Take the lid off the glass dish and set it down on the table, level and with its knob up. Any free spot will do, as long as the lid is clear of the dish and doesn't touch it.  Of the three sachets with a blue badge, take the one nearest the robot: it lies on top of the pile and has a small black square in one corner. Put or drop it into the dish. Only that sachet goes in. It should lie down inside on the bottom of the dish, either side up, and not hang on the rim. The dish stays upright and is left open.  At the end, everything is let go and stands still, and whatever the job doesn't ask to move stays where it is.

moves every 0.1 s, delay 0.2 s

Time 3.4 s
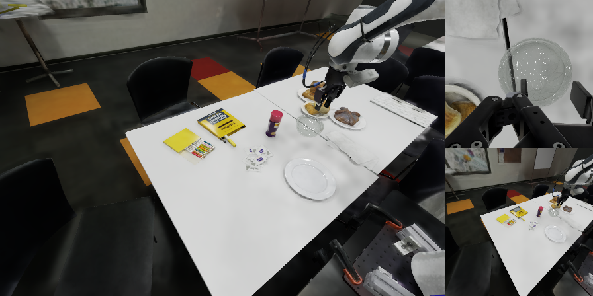C546 R612619426502600499410501456051e625491326

R499498507
R499498505
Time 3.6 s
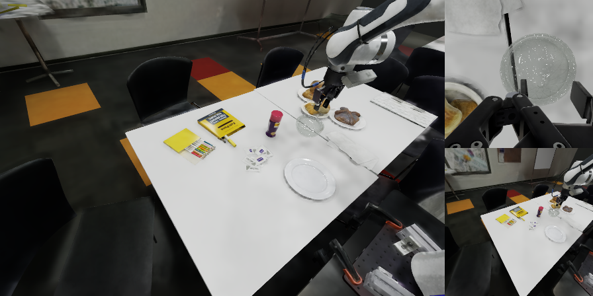C546 R612620427502600499410502456051e624493327

R499499504
R500500504
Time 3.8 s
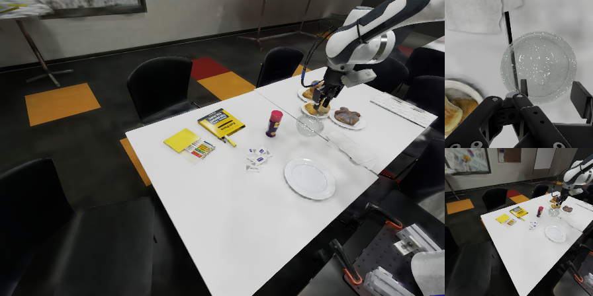C546 R612619428502600500410502456051e624493327

R500500503
hold
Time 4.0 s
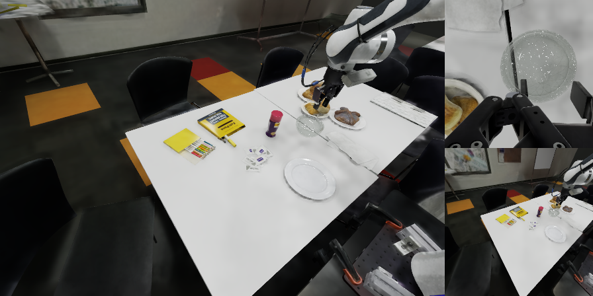C546 R612619428501600500410501456051e624493327

hold
hold
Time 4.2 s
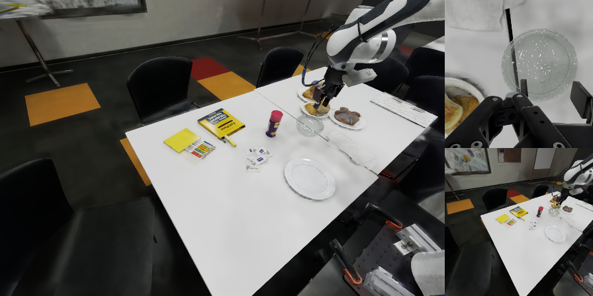C546 R612619429501600500410501456051e625493327

hold
hold
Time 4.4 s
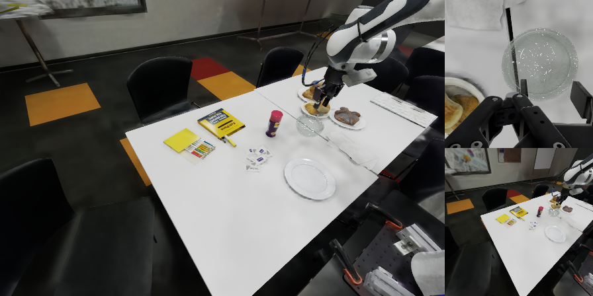C546 R612619429500600500410500456051e625493327

hold
hold
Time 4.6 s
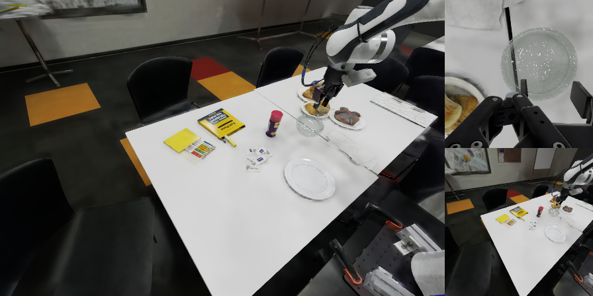C546 R612619429500600500410500455051e625493327

hold
R500506501
R499512502
R499520503
R499525504
R499526504500500500492
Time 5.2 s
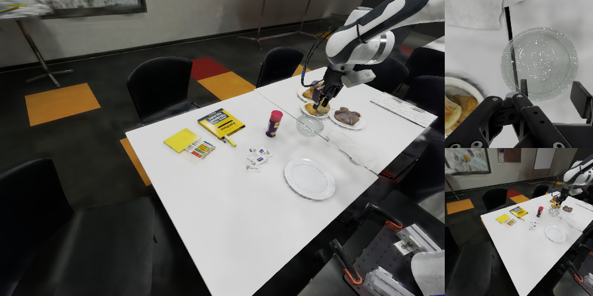C546 R612621429500600500410500456051e624494328

R500525504500499500492
R500521503500499500490
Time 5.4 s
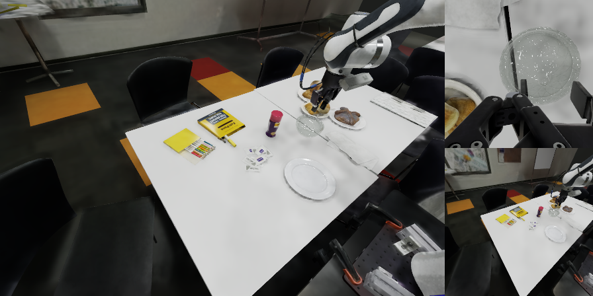C546 R612624429500600500410500456050e624495330

R500517503
R499510502
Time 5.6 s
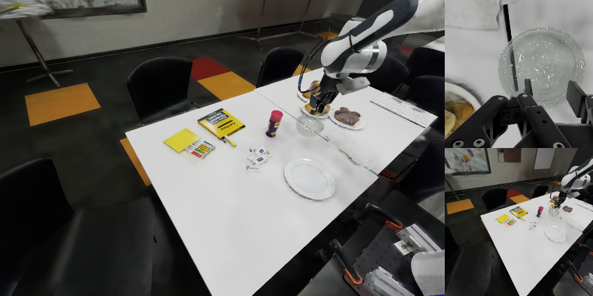C546 R612628430500600500410500456042e623497331

R499504502
hold
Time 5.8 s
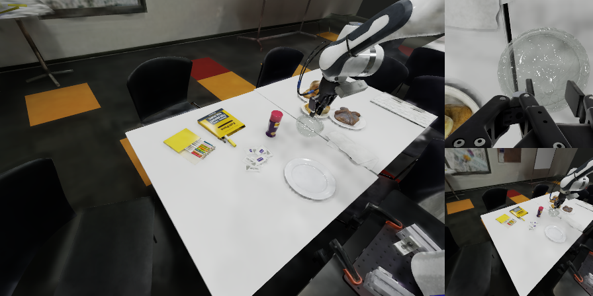C546 R612631430500600500410500456040e623499333

hold
hold
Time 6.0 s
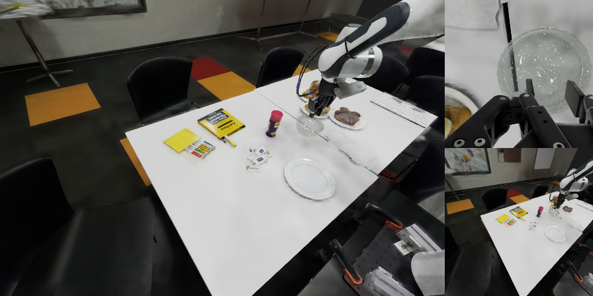C546 R612632430500600500410500455040e623499333

hold
hold
